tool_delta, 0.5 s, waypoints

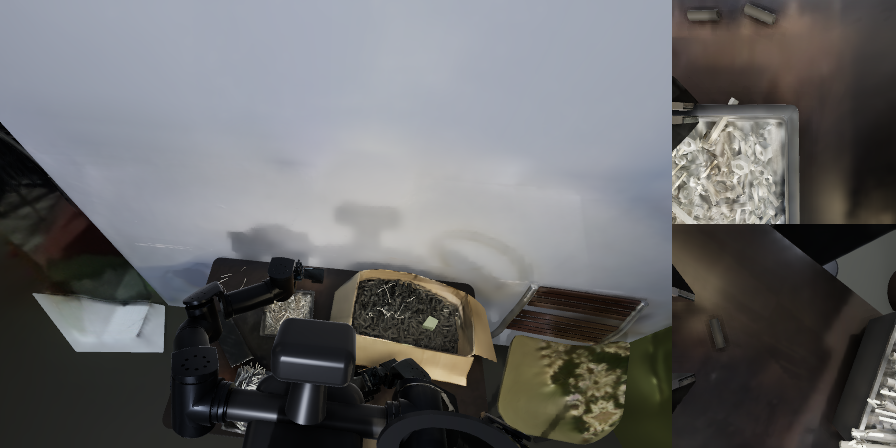R 90 1279 198, -44 89 -14, -37 -4 93, 54. L -138 1283 565, -1 100 2, -5 2 -100, 4. Camera 1357, 2 82 57, 100 -3 0

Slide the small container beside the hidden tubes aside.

R508500519509494487499 L501516504497500500497
